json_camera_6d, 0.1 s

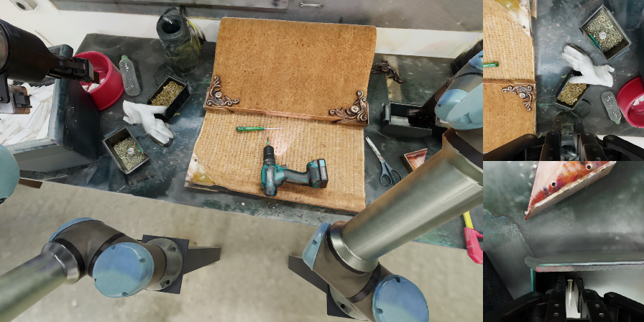R 664 -132 817, 11 38 92, -96 -20 19, 13. L -321 -177 445, 9 -14 99, -99 -7 8, 16. Camera 767, -6 -37 -93
{"right": {"position": [0.664, -0.132, 0.817], "rotation": [-0.255, 0.904, -0.344, -0.961, -0.198, 0.193], "gripper": 0.013}, "left": {"position": [-0.321, -0.177, 0.445], "rotation": [-0.063, 0.987, 0.150, -0.994, -0.075, 0.077], "gripper": 0.016}}

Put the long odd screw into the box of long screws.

{"right": {"position": [0.663, -0.131, 0.820], "rotation": [-0.257, 0.903, -0.345, -0.961, -0.200, 0.194], "gripper": 0.013}, "left": {"position": [-0.321, -0.177, 0.445], "rotation": [-0.063, 0.987, 0.150, -0.994, -0.075, 0.077], "gripper": 0.017}}
